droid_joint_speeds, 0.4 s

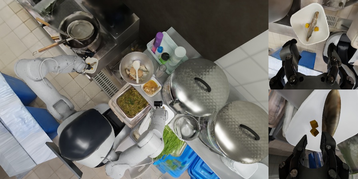R joints 46 -87 -88 -99 43 -7 28, 418 -288 48, 7 -17 -98, 69 -70 17, 35. L joints -80 -54 114 -126 -50 15 -18, 295 454 123, 19 19 -96, 14 -98 -17, 74. Camera 297 -85 1348, 10 9 -99, 70 -72 1

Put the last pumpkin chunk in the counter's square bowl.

[0.09, 0.01, 0.00, -0.03, 0.00, -0.04, 0.04, 0.71, 0.00, 0.00, 0.00, 0.00, 0.00, 0.00, 0.00, 0.38]
